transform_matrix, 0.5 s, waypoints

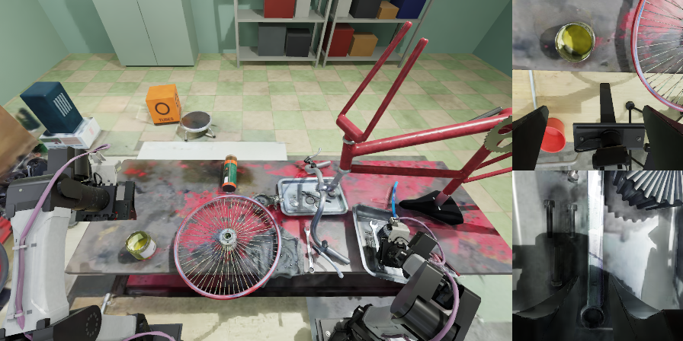R 238 -512 22, 60 -11 -79, -19 -98 0, 26. L 269 371 320, 46 0 -89, 0 -100 0, 87. Camera -51 -5 881, 65 -3 -76, -3 -100 1
right matrix: 0.778 -0.186 0.600 0.238 -0.147 -0.983 -0.114 -0.512 0.611 0.000 -0.792 0.022; gripper: 0.026
left matrix: 0.886 0.004 0.463 0.269 0.005 -1.000 -0.001 0.371 0.463 0.004 -0.886 0.320; gripper: 0.087

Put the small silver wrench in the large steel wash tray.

right matrix: 0.740 -0.171 0.651 0.243 -0.115 -0.985 -0.128 -0.513 0.663 0.020 -0.749 0.096
left matrix: 0.886 0.004 0.464 0.269 0.005 -1.000 -0.001 0.371 0.464 0.004 -0.886 0.321
